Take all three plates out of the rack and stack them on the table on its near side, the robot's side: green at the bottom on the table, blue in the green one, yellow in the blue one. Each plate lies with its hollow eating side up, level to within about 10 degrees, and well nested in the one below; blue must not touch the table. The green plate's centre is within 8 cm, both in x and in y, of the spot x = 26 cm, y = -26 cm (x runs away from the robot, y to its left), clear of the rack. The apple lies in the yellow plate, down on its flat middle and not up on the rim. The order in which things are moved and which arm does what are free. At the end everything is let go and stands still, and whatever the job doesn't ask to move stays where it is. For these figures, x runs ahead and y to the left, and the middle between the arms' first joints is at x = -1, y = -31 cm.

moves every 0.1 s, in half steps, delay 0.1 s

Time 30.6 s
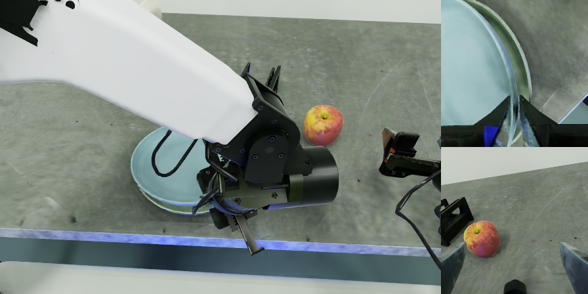C545 R572588347492525597598520503088 L499610334485587548542549424016

L503504495460502481500
L505498493464502483500
L508490488468502484500
L504460489481502485500
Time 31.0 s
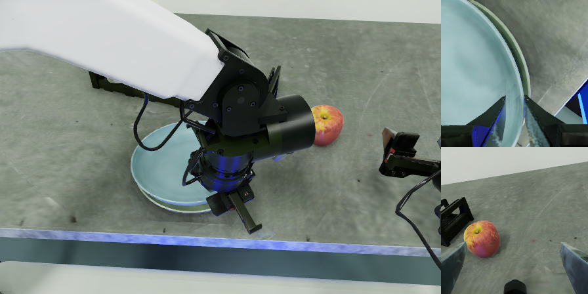C545 R572588347492525597598520503088 L499609334495596527547526416016

L500434490491502487500
L482438514499502484500
L463462538501500482500
L455478550502500479500
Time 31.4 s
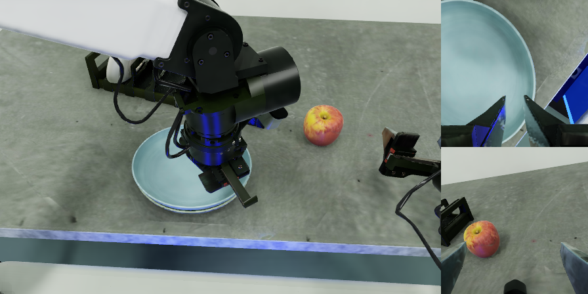C545 R572588347492525597598520503088 L495599337504597525550520416016

L461478550504502477500
L465476552503504475500
L466474554503504475500
L465476552503506475500
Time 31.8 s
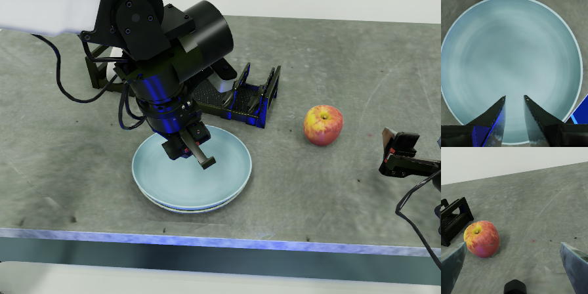C545 R572588347492525597598520503088 L486594347517594528554515417016

L465474552505506475500
L465474552505506473500
L466472554505506473500
L465472552505506473500
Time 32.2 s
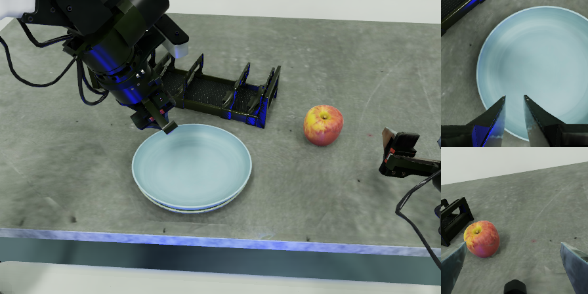C545 R572588347492525597598520503088 L476590358530590531556509418016

L467472551505506475500
L467472551505506475500
L468470553505506473500
L468468555507506472500
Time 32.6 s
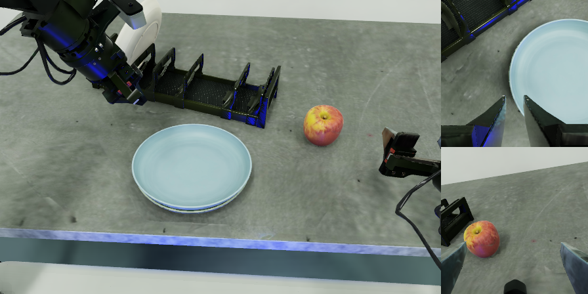C545 R572588347492525597598520503088 L467586368542584533558503419016

L468468555507508472500
L466468555507508472500
L466468555507506472500
L466468554507506472500
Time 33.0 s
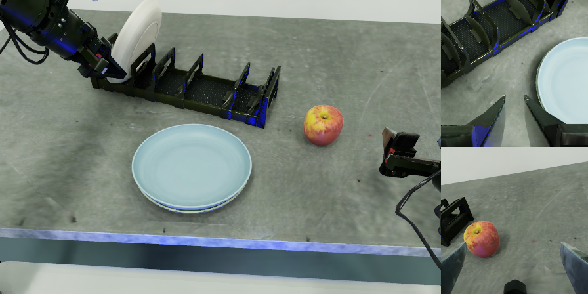C545 R572588347492525597598520503088 L458581379554576536558497419016

L466468554507506472500
L469470549507506474500
L484478532504506481500
L488480525505506483500
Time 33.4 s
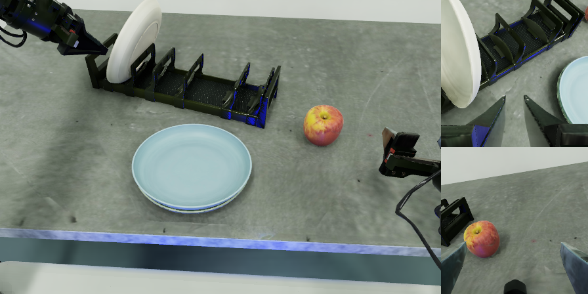C545 R572588347492525597598520503088 L451577388563567539558492419016

L488480525503504485500
L487482525503504485500
L492484520504504487500
L495488515504504487500
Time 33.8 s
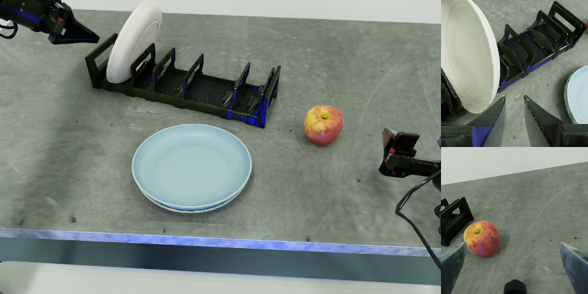C545 R572588347492525597598520503088 L447575392567563539557490419016

L496488513502504489500
L496488513502504489500
L498488511502504489500
L498490511502504489500
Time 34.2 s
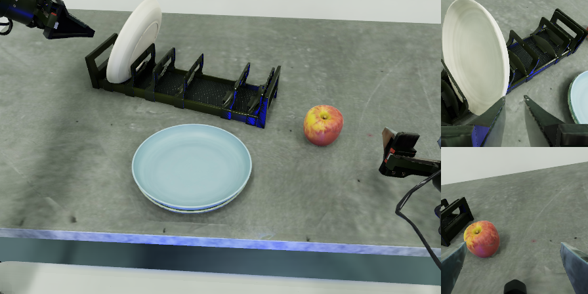C545 R572588347492525597598520503088 L445574395570560540557488419016

L498490511502504491500
L502492508503504493500
L507494503501504494500
L508494500501504494500
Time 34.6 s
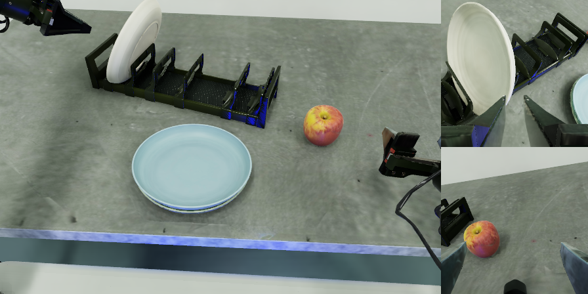C545 R572588347492525597598520503088 L444573396571558540557488418016

L506494501501504494500
L506496501501504496500
L506496501
L506496501
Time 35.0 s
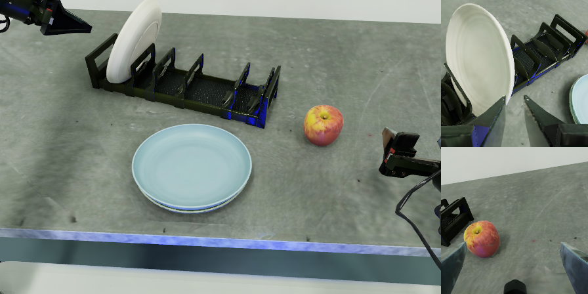C545 R572588347492525597598520503088 L444573396572557540556487418016

L504498501
hold
hold
hold
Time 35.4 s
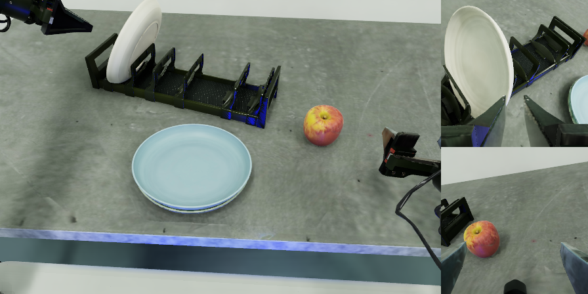C545 R572588347492525597598520503088 L445573396572557539555487417016

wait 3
L519514515490510502528
L534526528482518501528
L535532522480518502517
L527530511486512503500
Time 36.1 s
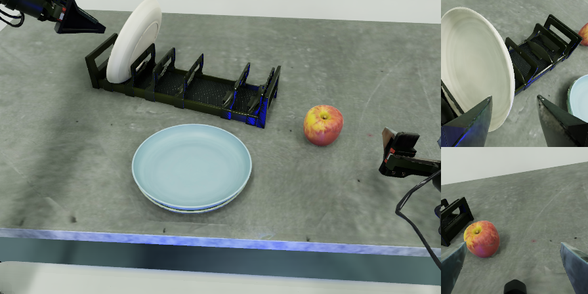C545 R572588347492525597598520503088 L450576400575559528548480414043

L524524510493508503500
L522522510493506503500
L516520509494504503500
L511518506
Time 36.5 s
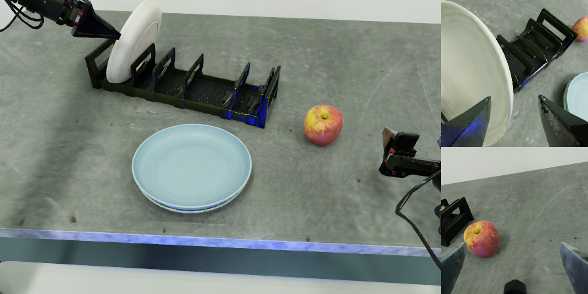C545 R572588347492525597598520503088 L455579402577560522543477413044

L509516504
L509516506
L509518504
L509518504
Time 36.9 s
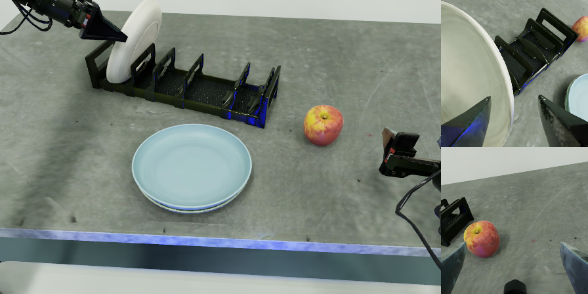C545 R572588347492525597598520503088 L457581403577561521542477412044

L507516505
L501514504
L498512500
L496508499
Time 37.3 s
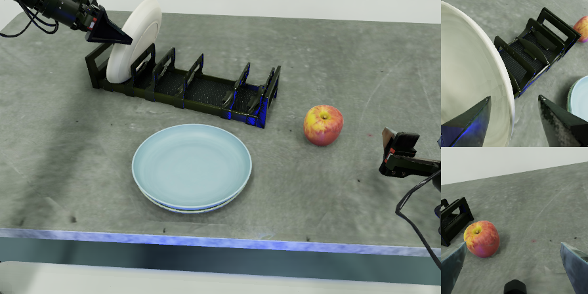C545 R572588347492525597598520503088 L458582404577561521542477412044

L496508499
L496506501
L496506501
L498504500
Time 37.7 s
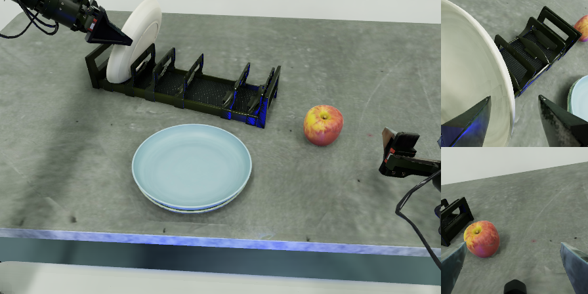C545 R572588347492525597598520503088 L458582404576561521543477413044

L498504500
hold
hold
hold
L500502500498500500460
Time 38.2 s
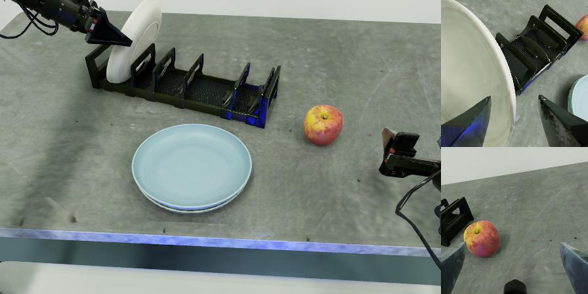C545 R572588347492525597598520503088 L458583404576562521543477413044

L500500500498500500460
L500500500500500500469
L500496500500500500489
hold
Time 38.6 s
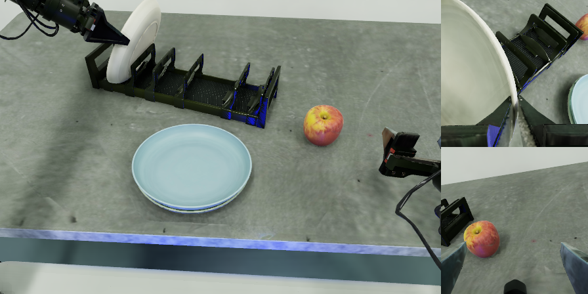C545 R572588347492525597598520503088 L458583403576562521543476413005

hold
hold
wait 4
L502474491
L506448480
